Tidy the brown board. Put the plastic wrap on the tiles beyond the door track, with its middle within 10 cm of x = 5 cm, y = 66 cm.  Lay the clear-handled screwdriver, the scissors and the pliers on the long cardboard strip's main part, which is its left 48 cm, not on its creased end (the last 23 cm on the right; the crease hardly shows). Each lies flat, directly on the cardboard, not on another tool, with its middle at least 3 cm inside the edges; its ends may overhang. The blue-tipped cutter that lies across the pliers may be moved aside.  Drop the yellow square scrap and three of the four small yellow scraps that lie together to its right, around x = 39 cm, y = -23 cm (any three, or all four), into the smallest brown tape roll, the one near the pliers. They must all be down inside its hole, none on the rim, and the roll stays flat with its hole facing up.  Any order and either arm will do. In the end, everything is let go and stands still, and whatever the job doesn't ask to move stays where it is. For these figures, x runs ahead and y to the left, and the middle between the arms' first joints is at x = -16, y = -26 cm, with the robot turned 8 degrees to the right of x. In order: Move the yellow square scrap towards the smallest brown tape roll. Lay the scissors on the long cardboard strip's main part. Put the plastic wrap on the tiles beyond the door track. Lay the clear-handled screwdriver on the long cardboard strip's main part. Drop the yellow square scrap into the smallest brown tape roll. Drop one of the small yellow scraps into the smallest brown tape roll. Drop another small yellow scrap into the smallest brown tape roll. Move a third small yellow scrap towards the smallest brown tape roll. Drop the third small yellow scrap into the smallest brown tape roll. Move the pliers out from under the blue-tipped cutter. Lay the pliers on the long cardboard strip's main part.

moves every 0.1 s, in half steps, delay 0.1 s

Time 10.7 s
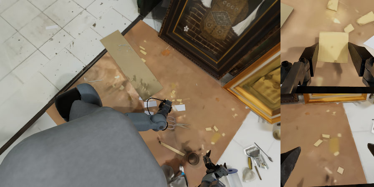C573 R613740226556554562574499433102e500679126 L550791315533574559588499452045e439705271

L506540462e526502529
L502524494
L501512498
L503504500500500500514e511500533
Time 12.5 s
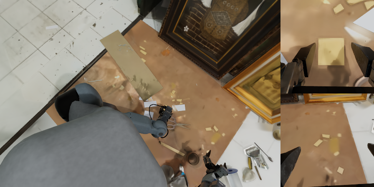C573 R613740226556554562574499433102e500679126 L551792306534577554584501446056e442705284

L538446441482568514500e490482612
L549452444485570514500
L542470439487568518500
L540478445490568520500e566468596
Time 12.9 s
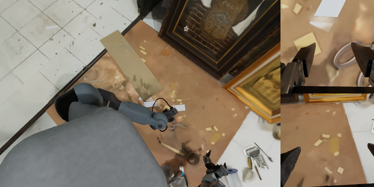C573 R613740226556554562574499433102e500679126 L557785293542588524550501413056e442701303

L538490446493568522500e616436636
L542496454498570523500
L536514465505566521500
L531528478509560519500
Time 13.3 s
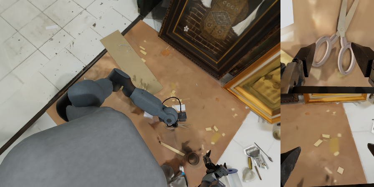C573 R613740226556554562574499433102e500679126 L563783280534594500509497400056e460691323

L514542488507538515500e627418519
L512542511508518506500e574456497
L499530514505506504500
L495512506
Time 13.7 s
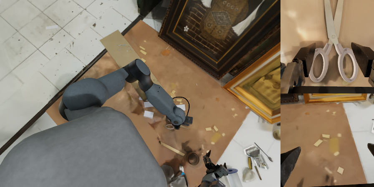C573 R613740226556554562574499433102e500679126 L567790276524597495481500402056e486674330

hold
hold
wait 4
L498514496
L498526493
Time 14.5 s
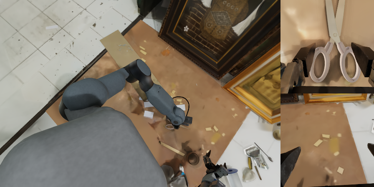C573 R613740226556554562574499433102e500679126 L567791276524597495480500402056e487674330

L496532495e524492488
L495534496e530486490
L501522506
L501514508
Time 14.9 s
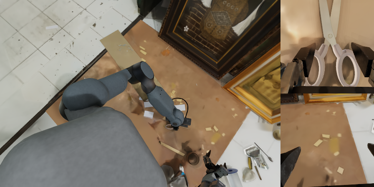C573 R613740226556554562574499433102e500679126 L567797274523597495480499402056e491673328

L499506504500500500460
L499502502500500500460e510490500
L499502502501500498460e510490500
L502500501503500500474
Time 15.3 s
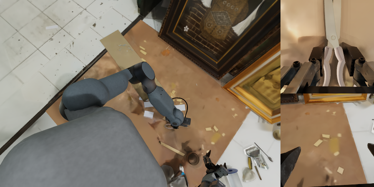C573 R613740226556554562574499433102e500679126 L567798275523597495480499402022e492673327

L500500500502500501485
L500500500500500500486
L500500503500500500486
L502490501
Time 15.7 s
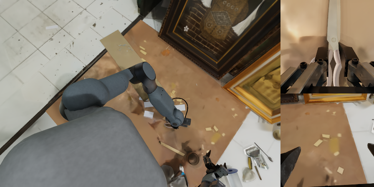C573 R613740226556554562574499433102e500679126 L567798275523597495480500402016e493672327

L501480498
L502468501
L501464498e513468520
L502476497e516472512
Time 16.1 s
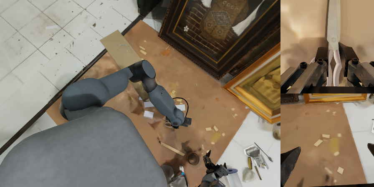C573 R613740226556554562574499433102e500679126 L566794275523597495481500402016e493670329

L504490501
hold
hold
hold
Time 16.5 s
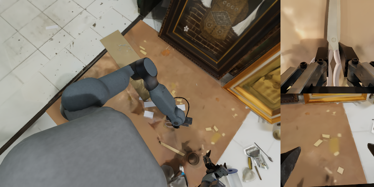C573 R613740226556554562574499433102e500679126 L567792276523597495480500402016e494667331

hold
L490482510500498500490
L483464523500494500490
L460458557501488498490
L439458582500482497490e441452576
L421470601498480499490e429448579
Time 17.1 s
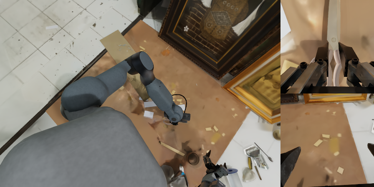C573 R613740226556554562574499433102e500679126 L561786284524597497487500401016e488663338

L421476601500482500490
L418484601499478502490
L419488599499478502490
L420492602500478500490
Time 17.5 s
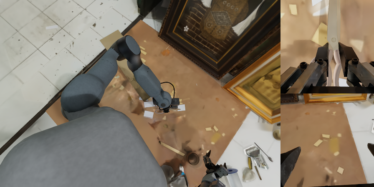C573 R613740226556554562574499433102e500679126 L545782305524597501503500400016e471655352

L421494601500478500490
L418496601500478500490
L421496603500478500490
L420498605500478500490
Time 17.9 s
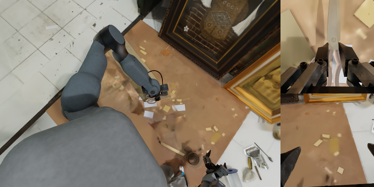C573 R613740226556554562574499433102e500679126 L529781327523597505519500402016e453648359

L422500606500478500490e407476508
L420502605500478500490e412480502
L418504608500476500490
L418506611502476501490
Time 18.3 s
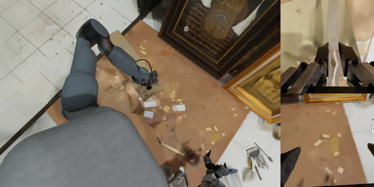C573 R613740226556554562574499433102e500679126 L513781348523597508534499406016e436642361

L420508612502476501490
L418514611502476501490
L416516614502476501490e453494490
L414524613502478501490e461504489
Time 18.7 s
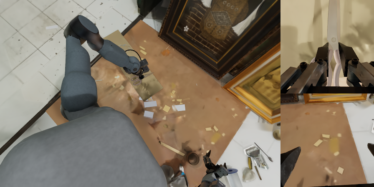C573 R613740226556554562574499433102e500679126 L498783369522597511549499413016e426638360

L414530613502476501490
L426540597502480501490
L436548587502482501490
L459548552502490501490
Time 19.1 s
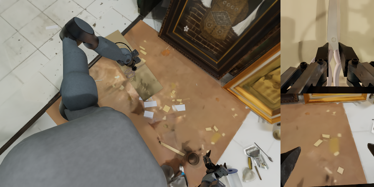C573 R613740226556554562574499433102e500679126 L484789388520597514561499421016e422640359

L473542530502496504490
L488526509
L494514505
L493506502500498500520
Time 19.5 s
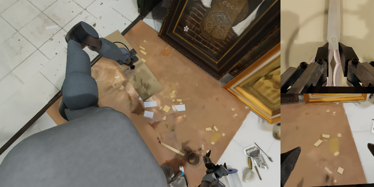C573 R613740226556554562574499433102e500679126 L480796393519597515563500422016e425644358

L494504501500498500520
L496502499500500500517
L497502500500500500505
hold
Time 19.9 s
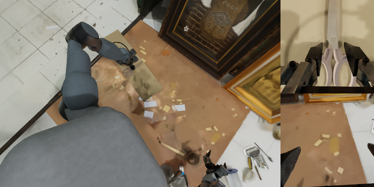C573 R613740226556554562574499433102e500679126 L480796393519597515564500423034e426645358

L494502501
hold
hold
hold
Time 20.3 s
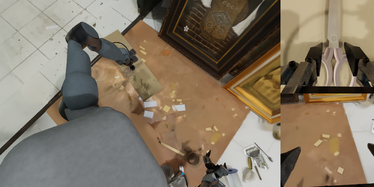C573 R613740226556554562574499433102e500679126 L479796393519597515564500423034e425644358

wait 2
L497478508501498498500
L497456515501496498500
L484442558508484493507
L478438593513474485507
L458454621518468486512
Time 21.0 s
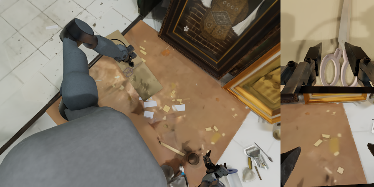C573 R613740226556554562574499433102e500679126 L477788401521596520569500428038e421640358

L453474627518466486508
L452490629520466487511
L447494632521464488508e503538490
L452500619519468491510e508546489
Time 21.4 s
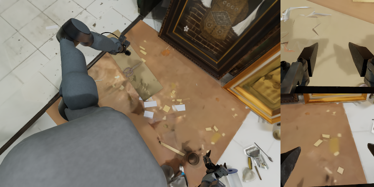C573 R613740226556554562574499433102e500679126 L468783426524589538585500447050e419641357

L455502608518470493507
L469502576514478495506
L479500552510486497500
L489500524504494498500
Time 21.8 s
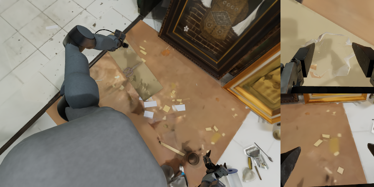C573 R613740226556554562574499433102e500679126 L461783445520584551593500463059e421648356

L497500510
L499500502
hold
hold
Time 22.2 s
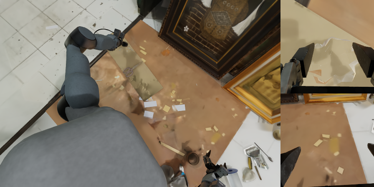C573 R613740226556554562574499433102e500679126 L460783447520583552593500464060e423650355

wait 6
L510512517506500499500
L519526534510500497500
L519548531510500497500
L502556531508500499500
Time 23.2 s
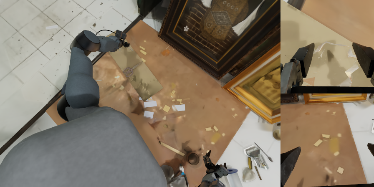C573 R613740226556554562574499433102e500679126 L464788450522581555593499464060e427656354

L480534497500498503500
L461504471495496506500
L462492444488500506500
L480506413482502504500
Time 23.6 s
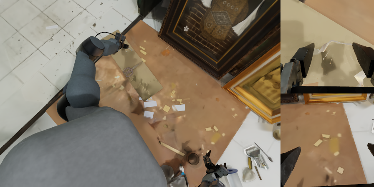C573 R613740226556554562574499433102e500679126 L460792448519581555594501465060e430661352

L487510416485502504500
L490508433488502503500
L491488458489478502508e467474501
L487468478490454503508e469474502
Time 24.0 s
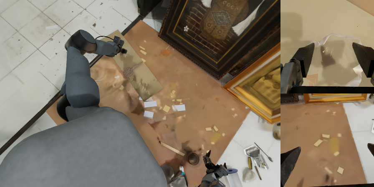C573 R613740226556554562574499433102e500679126 L456793435515586548595501468061e421653354

L500468483490440497516
L503482480488432496512
L500490483490430497518
L501492488491430496513
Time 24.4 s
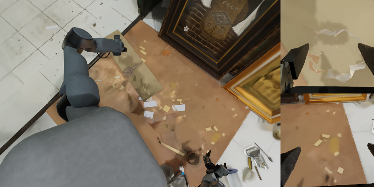C573 R613740226556554562574499433102e500679126 L452789430493590543599501513078e419651354

L495496494494430495518
L488496499494430495512e528546486
L493496500495448496511e517544483
L492498501498462496506
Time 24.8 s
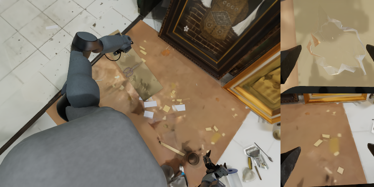C573 R613740226556554562574499433102e500679126 L451788427478593530582501558097e425657353

L489500502500482497500
L495500504
hold
hold
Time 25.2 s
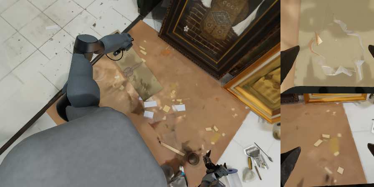C573 R613740226556554562574499433102e500679126 L450788427476593526574500567101e426660351

hold
L500506503502494501500
L501512506504488505500
L504524505504486505500
L504532508505486504500e551550478
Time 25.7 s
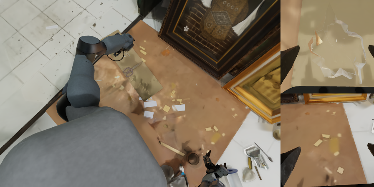C573 R613740226556554562574499433102e500679126 L450790428473593526570501571101e430663350

L494534508504488505500e551548475
L496538499502488501500
L492522504502494501500
L495510506
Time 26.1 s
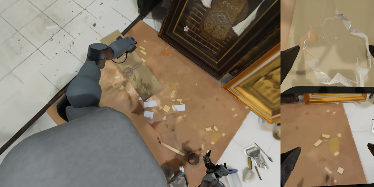C573 R613740226556554562574499433102e500679126 L451797428469592526566501575101e439671347

L498502506502498501460
L502500501500500500460
L503498502500500500464
L500500503500500500471
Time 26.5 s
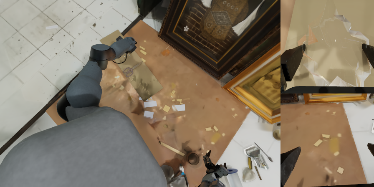C573 R613740226556554562574499433102e500679126 L450798429469591526565500576086e442672346

L502500501500500500471
L502498501500500500471
L502488501
L502480501
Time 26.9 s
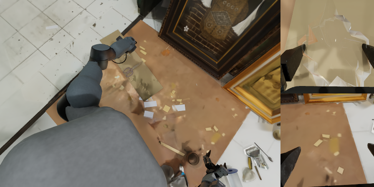C573 R613740226556554562574499433102e500679126 L450798429469591526565500576086e441671346

L500472500
L501470496
L504482498
L505496496e489506494
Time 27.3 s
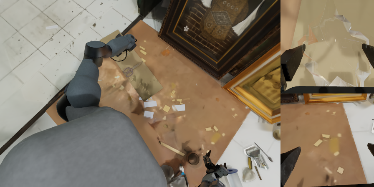C573 R613740226556554562574499433102e500679126 L450792429469591526565500576086e436668348

L501502496e496510492
L502504494
L501502496
L500502497
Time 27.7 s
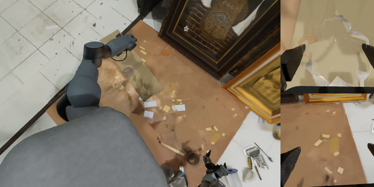C573 R613740226556554562574499433102e500679126 L450792429469591526565500576086e435669348

hold
hold
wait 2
L486482499502502501490
L473466500
